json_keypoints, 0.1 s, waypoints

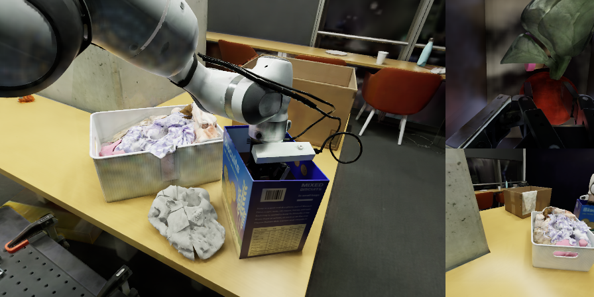R 695 -258 81, -10 -10 -99, -71 71 0, 38. Camera 174 -438 542, 74 43 -51, 54 -84 7
{"arm": {"points": [707.2, -245.7, 199.8, 715.7, -278.5, 81.1, 674.9, -237.7, 81.0]}}

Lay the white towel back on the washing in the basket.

{"arm": {"points": [704.6, -247.2, 201.8, 713.5, -279.8, 83.1, 672.3, -238.6, 82.9]}}
